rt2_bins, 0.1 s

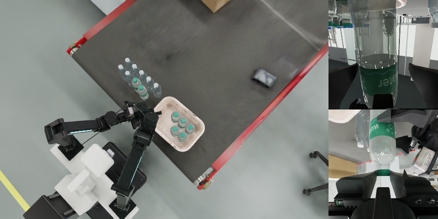R 460 36 369, 42 70 -58, -85 53 3, 27. L 455 45 268, 90 -43 -6, 43 90 1, 83. Camera 345 -237 1488, 16 16 -97, 71 -71 0

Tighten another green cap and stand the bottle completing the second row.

0 128 128 128 128 128 128 255 128 128 128 128 128 128 0
